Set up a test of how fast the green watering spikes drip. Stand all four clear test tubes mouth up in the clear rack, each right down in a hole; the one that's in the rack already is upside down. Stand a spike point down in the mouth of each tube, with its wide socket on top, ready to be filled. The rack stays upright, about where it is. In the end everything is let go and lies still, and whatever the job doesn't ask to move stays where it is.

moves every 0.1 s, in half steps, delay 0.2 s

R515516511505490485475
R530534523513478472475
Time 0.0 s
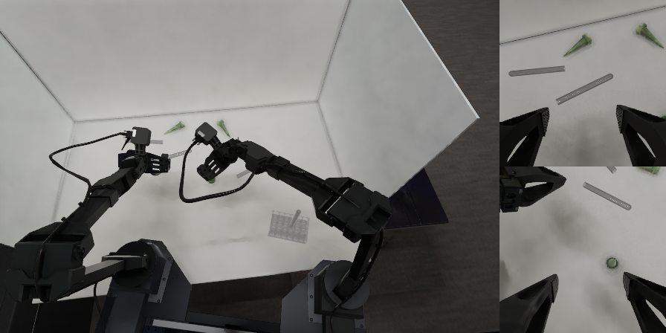C561 R470695356445580524556515581068 L424699369502569572401492510068

R547546538518466459485
R556550549520458452500
R563556553519452445500
R567556556518450441500
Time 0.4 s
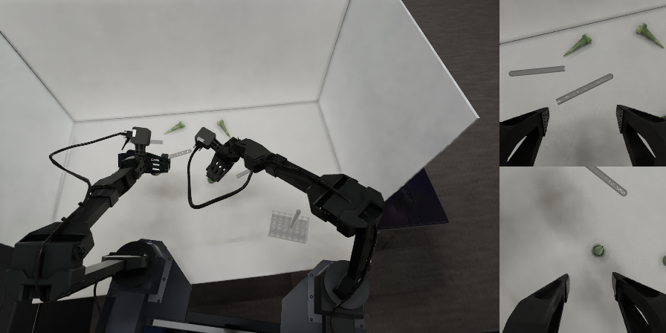C561 R476702359458588521544499590043 L424699369502569572401492510068

R569556555514450441500
R567554556511448440500
R569554555507448440500
R569552555505448440500
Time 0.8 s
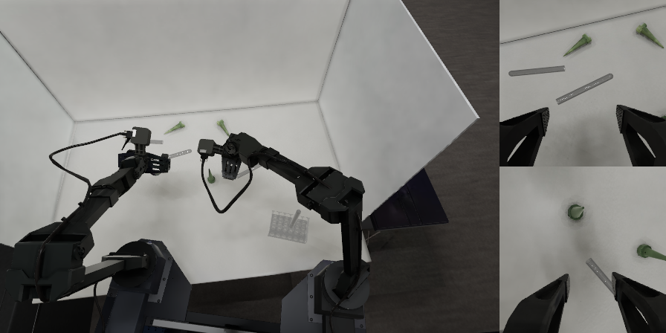C561 R487713366481596520515483597043 L424699369502569572401492510068

R568550553501450442500
R568552553498452441500
R559554548496458446500
R551556542495464453500
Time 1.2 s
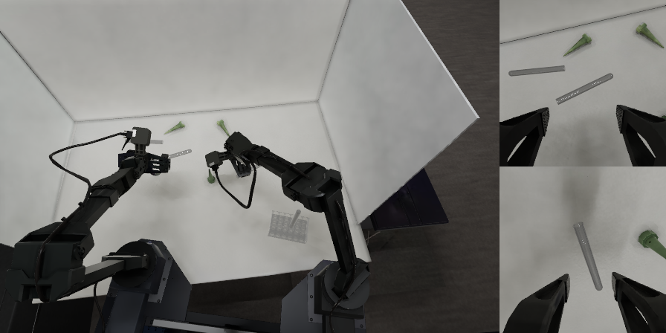C561 R500725375511597520475484595043 L424699369502569572401492510068

R533554530497478469500
R516552519500488483500
R504526511502494493500
R497506510
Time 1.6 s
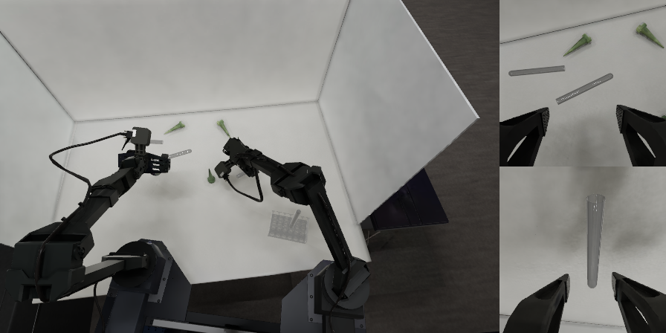C561 R510738381536591520451500587043 L424699369502569572401492510068

R495490508
R495488508
R495488508
R496488506
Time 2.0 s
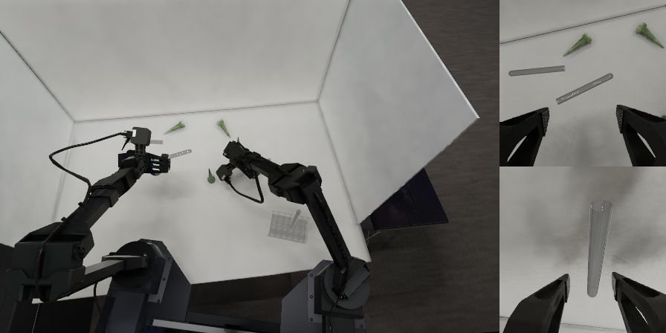C561 R511742381537590521449501586043 L424699369502569572401492510068

R495490504
R499492503
R496492501
R499494503
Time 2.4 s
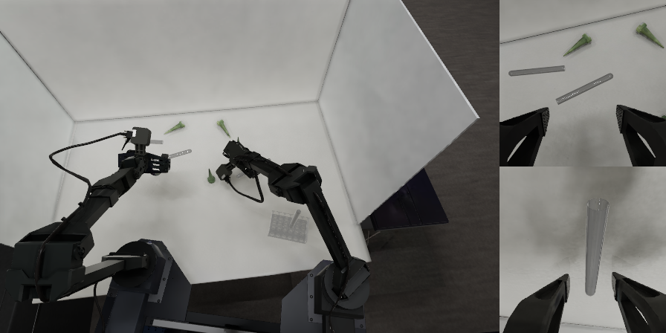C561 R511741382537590521449501586043 L424699369502569572401492510068

R498494501
R498494501
R499494503
R499494503
R499494503
R499496503
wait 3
R499506503
R498512501
R498514501
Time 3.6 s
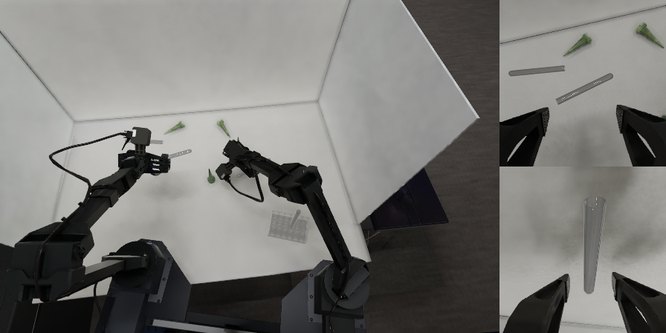C561 R510740383537590522449500586043 L424700369502569572401492510068

R500522496
R501526497
R502530493
R502530495
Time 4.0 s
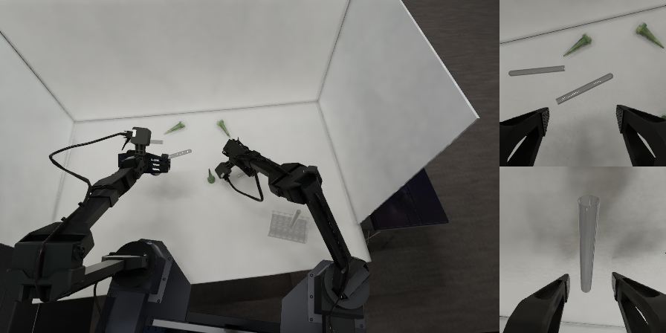C561 R510740383536590523449499586043 L424700369502569572401492510068

R502532495
R502532493
R504532494
R504534494
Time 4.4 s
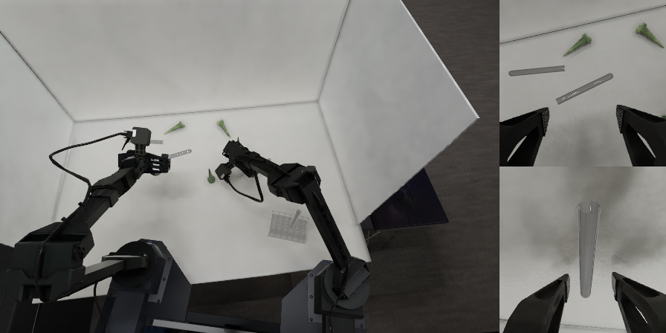C561 R510742383536590523448499586043 L424700369502569572401492510068

R503532492
R502532493
R502532493
R504530494
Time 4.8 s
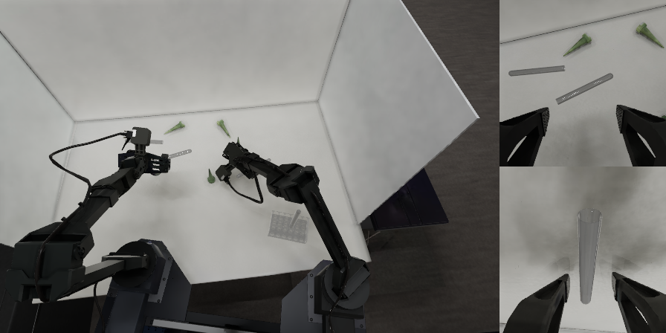C561 R510744383536590523448499585043 L424700369502569572401492510068

R504530494
R502532495
R503530492
R502526493
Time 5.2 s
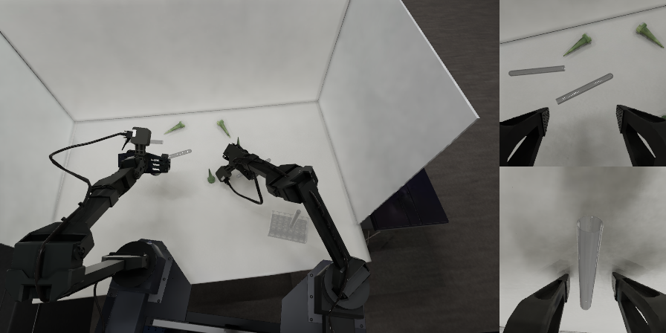C561 R509747383536590523448499586043 L424700369502569572401492510068

R505524490
R500500500500500500500
hold
R501504497
R501504497
R501504497500500500460
R502504499500500500460
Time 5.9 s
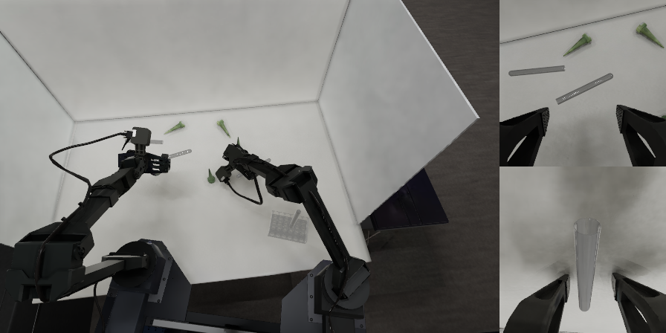C561 R509747384536590524448498585042 L424700369502569572401492510068

R502504499500500500473
R501504497499500498486
R500504496497500499486
R501502497500500500486
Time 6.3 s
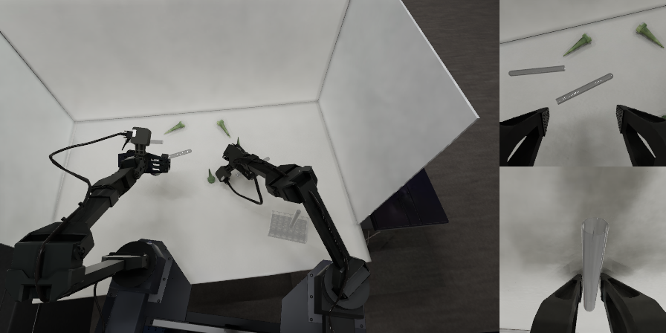C561 R509747384536590524448498585015 L424700369502569572401492510068

hold
hold
R499502496
R500504496
hold
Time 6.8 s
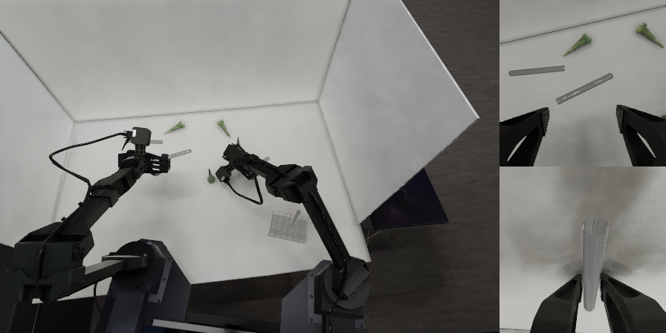C561 R509747384536590524448498585015 L424700369502569572401492510068

R500502496
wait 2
R501474497497500499490
R503444497496500500490
R522420474479500506490
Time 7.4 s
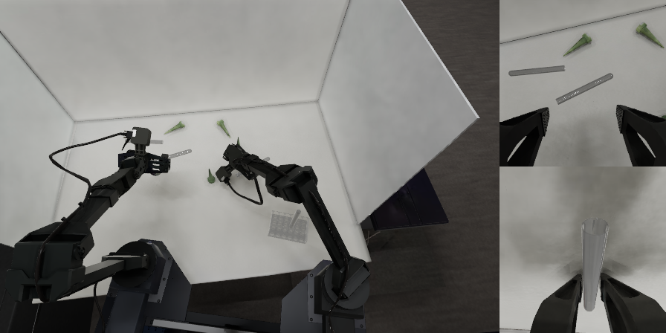C561 R509747384536590524448498585015 L424700369502569572401492510068

R543408455465498514490
R575414428445498524490
R594418412432496531490
R602426398426492537490
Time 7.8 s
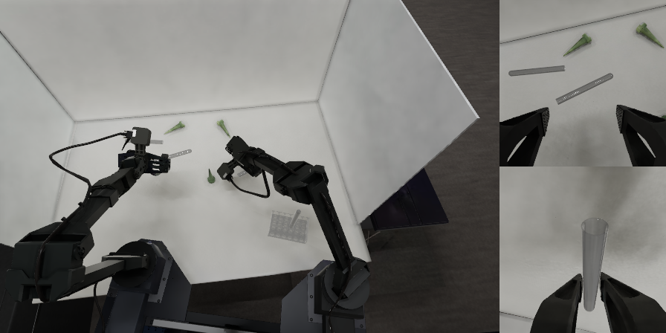C561 R513735377532594510445510583015 L424700369502569572401492510068

R599432391426490542490
R595436386429488549490
R592438385431486555490
R589440388438486561490
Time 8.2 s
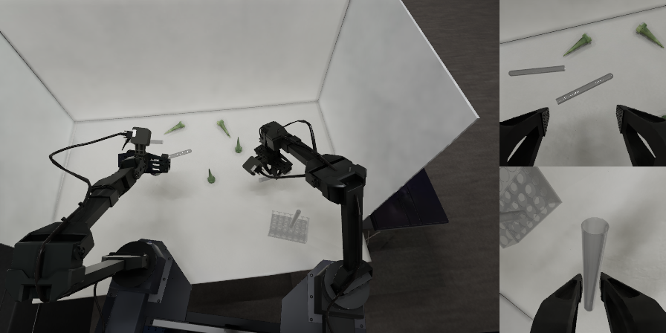C561 R529724362515595474437530572015 L424700369502569572401492510068

R586442391439486564490
R576450397446488566490
R566460404449490567490
R547478422459490561490
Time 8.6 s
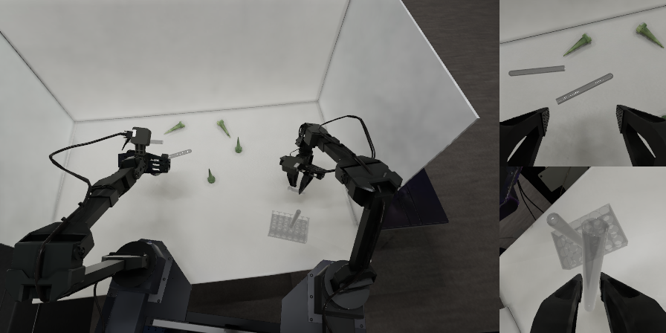C561 R547712340485575436417526550015 L424700369502569572401492510068

R530494435465492554490
R514526458475494535490
R505548474482496520490
R499538487488498509490
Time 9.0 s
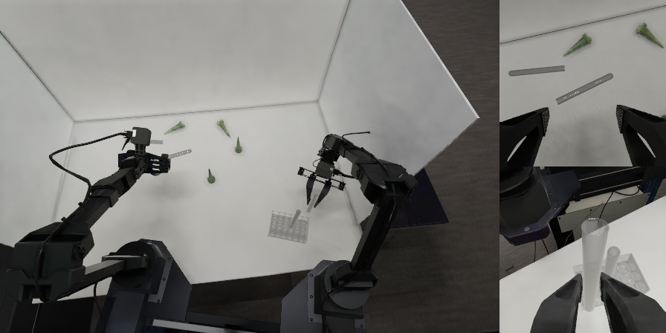C561 R555709328467551421409504541015 L424700369502569572401492510068

R499522492491500505490
R500510496495500504490
R500506496
R500506496
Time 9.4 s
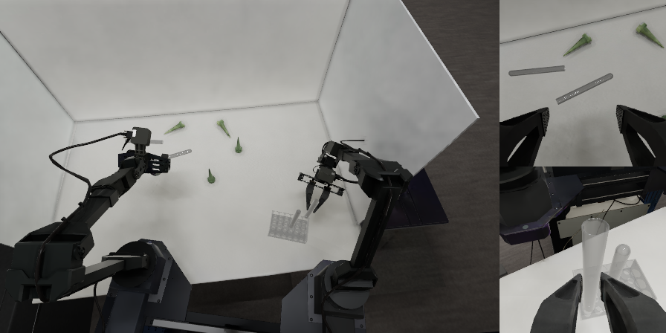C561 R555713326466546418408501539015 L424700369502569572401492510068

R500504496494500502490
R501504497
hold
hold
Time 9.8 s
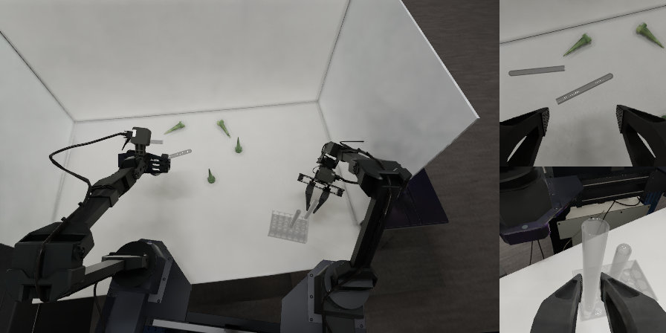C561 R555714326465545418408501539015 L424700369502569572401492510068

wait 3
R501506497
R501512497
R502514499
R500516500
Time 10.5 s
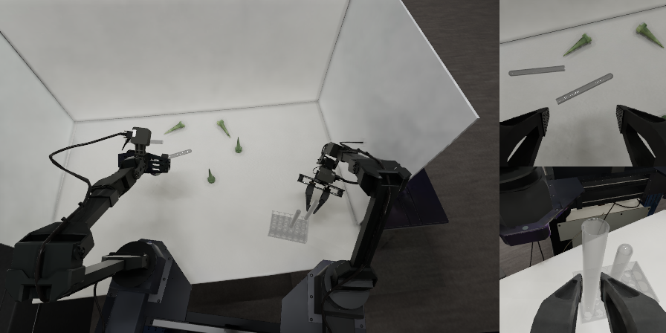C561 R555715325465544417408501539015 L424700369502569572401492510068

R500516500
R502514499
R502514499
R500514500
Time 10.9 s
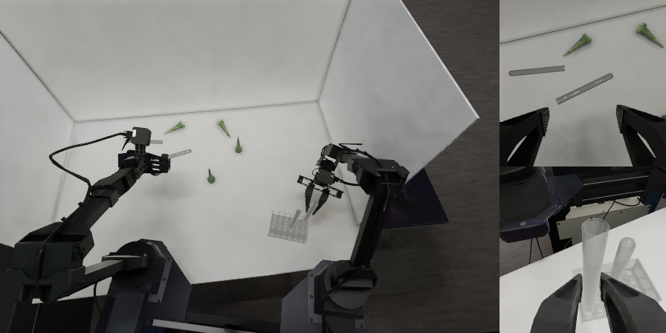C561 R555717325465543417408501539015 L424700369502569572401492510068

R500512500
R502514499
R503516501
R501514502
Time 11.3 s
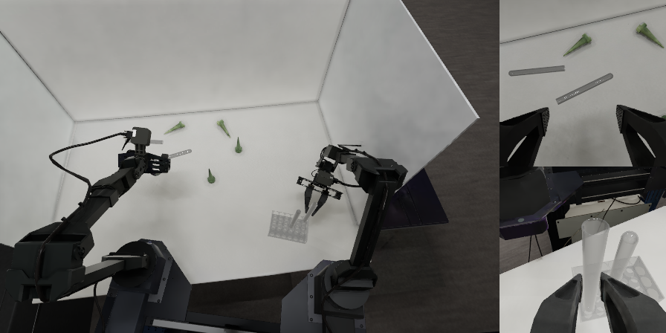C561 R555719325465543417408500539015 L424700369502569572401492510068

R501514502
R500514500
R501512502
R503514501
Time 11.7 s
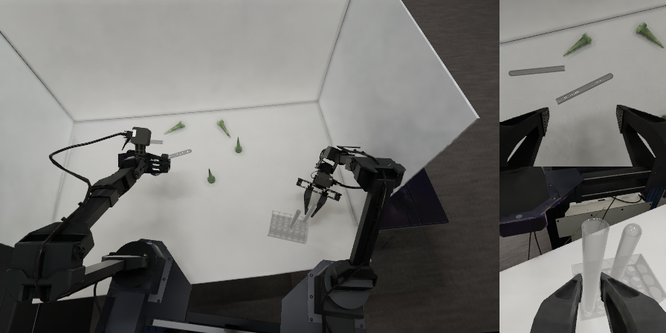C561 R555722325465543417408501539015 L424700369502569572401492510068

R503516501
R501514502
R501514504
R501514504
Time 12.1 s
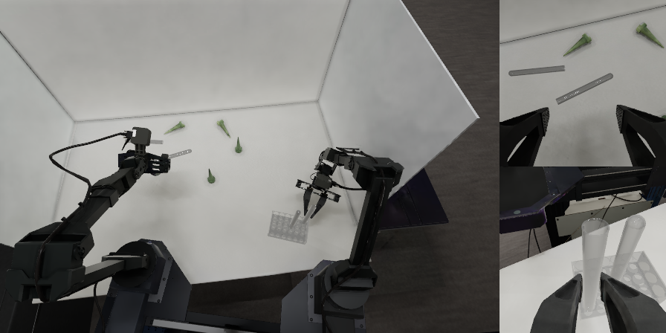C561 R555724325465543417408501539015 L424700369502569572401492510068

R501512504
R502508506
R502504506
R501502504
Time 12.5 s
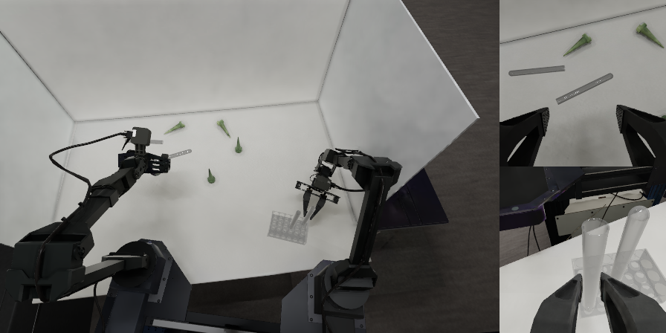C561 R555726324465542417408501539015 L424700369502569572401492510068

R502502506
R502500506
R500500506
R500500504
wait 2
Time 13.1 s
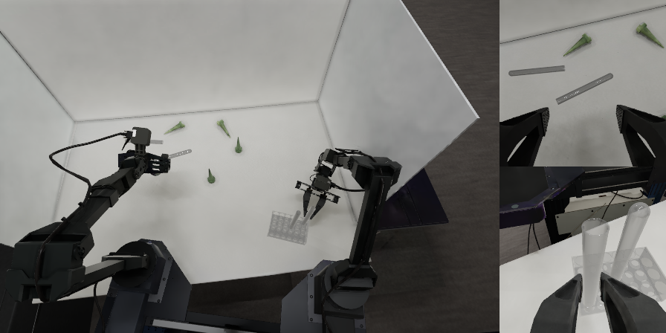C561 R555726325465543417408501539015 L424700369502569572401492510068

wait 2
R500500500500500500516
R500500500500500500516
R499500498500500500513
hold
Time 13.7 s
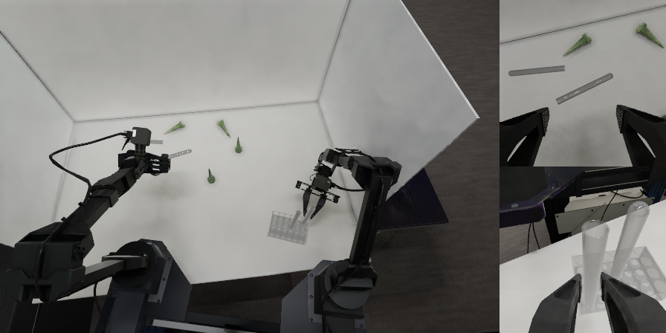C561 R555726325465543417408501539022 L424700369502569572401492510068

hold
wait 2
R506486515 L503512535493510509486
R515472533 L507526568483522517486
R520460546 L509532610477534524492
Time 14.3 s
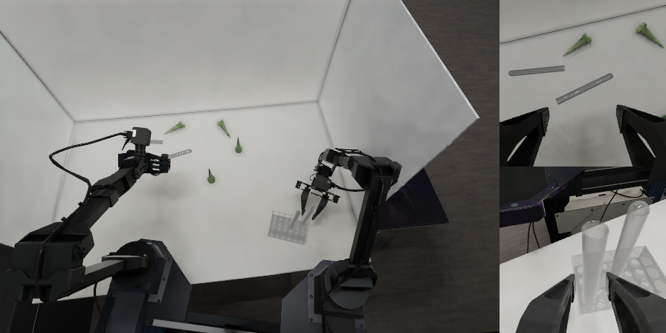C561 R555726325465544417408501539030 L424700370502570572401492511065

R521458550 L513540632474542527500
R512476553506514489522 L514546647473544525500
R500494556514524480522 L516544651473548525500
R472506577517536483512 L516546651475550523500
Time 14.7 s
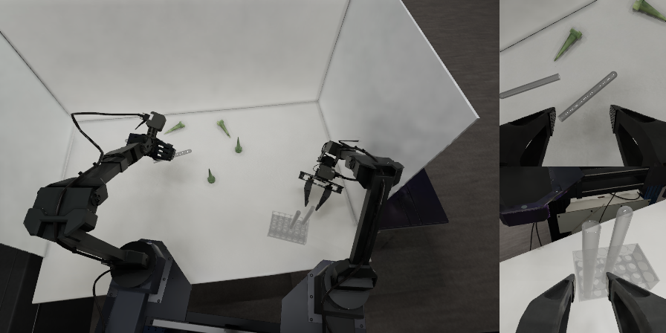C561 R558721332465544417408501540034 L426708387505581559408480534054

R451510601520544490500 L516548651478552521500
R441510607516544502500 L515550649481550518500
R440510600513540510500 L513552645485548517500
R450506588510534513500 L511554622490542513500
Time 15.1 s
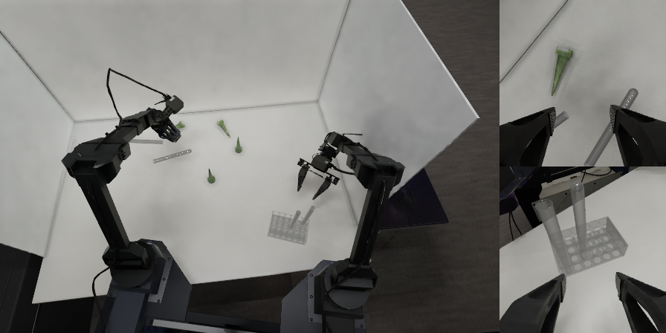C561 R553722346453554430419505559051 L427721413508591542427477564054

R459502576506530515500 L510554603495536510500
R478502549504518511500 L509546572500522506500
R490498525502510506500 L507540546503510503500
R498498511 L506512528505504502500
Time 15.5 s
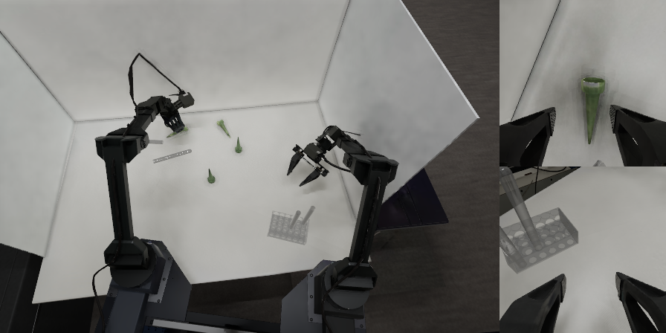C561 R545723359437553443432497573051 L428736431510595530447479582054

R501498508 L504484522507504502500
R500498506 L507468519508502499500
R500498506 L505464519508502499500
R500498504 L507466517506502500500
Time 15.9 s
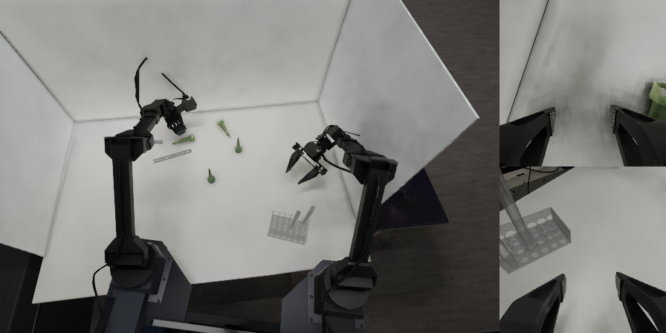C561 R545723361435553445433495575051 L428743434509595529450479584054

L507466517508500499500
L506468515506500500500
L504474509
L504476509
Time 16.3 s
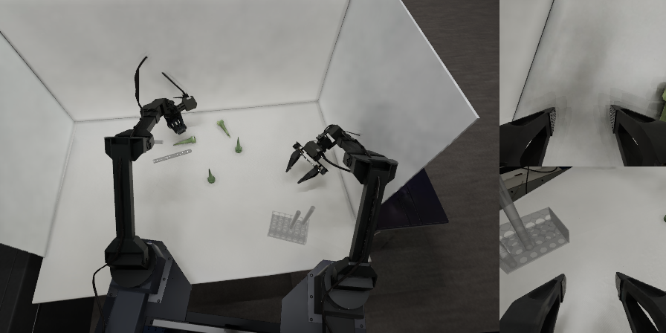C561 R545723361434553446434495575051 L429742435509595530450478584054

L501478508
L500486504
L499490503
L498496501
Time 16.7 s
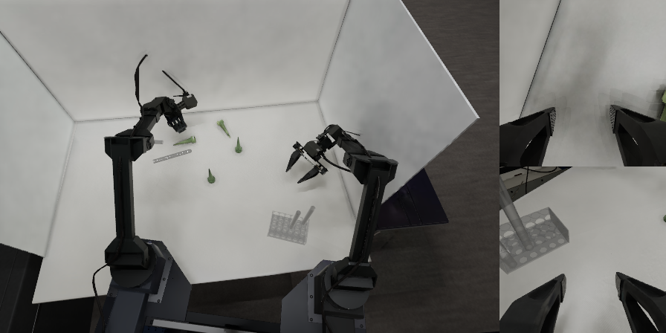C561 R545723361434553446434495575051 L429740436509595531450477584054

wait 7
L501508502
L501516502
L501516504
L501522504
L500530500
